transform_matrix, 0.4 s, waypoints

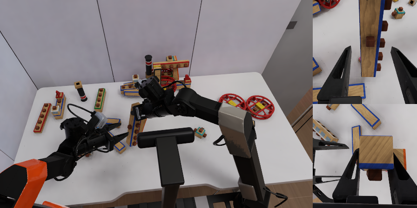R 303 66 189, 46 55 -70, 47 -82 -33, 31. L 259 122 148, 49 -81 -32, -83 -54 13, 52. Camera -175 45 830, 62 -7 -78, -11 -99 0
right matrix: 0.751 0.473 0.461 0.303 0.177 -0.816 0.550 0.066 0.636 -0.332 -0.697 0.189; gripper: 0.031
left matrix: 0.280 -0.828 0.485 0.259 -0.203 -0.545 -0.814 0.122 0.938 0.129 -0.321 0.148; gripper: 0.052

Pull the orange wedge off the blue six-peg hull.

right matrix: 0.749 0.475 0.463 0.304 0.177 -0.816 0.551 0.066 0.639 -0.331 -0.695 0.190; gripper: 0.000
left matrix: 0.274 -0.830 0.486 0.280 -0.215 -0.546 -0.810 0.087 0.938 0.117 -0.328 0.132
